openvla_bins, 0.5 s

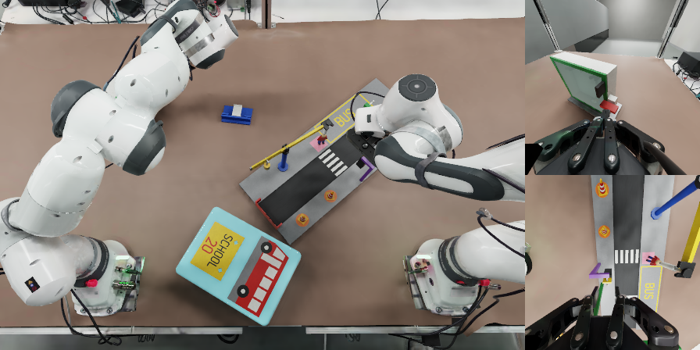R 334 -80 948, 9 27 96, -64 -73 26, 34. L -369 -324 1079, -81 32 49, -16 -93 34, 0. Camera 1045, -1 -34 -94

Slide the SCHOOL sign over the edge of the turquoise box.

128 128 129 128 128 129 102 128 128 128 128 128 128 0
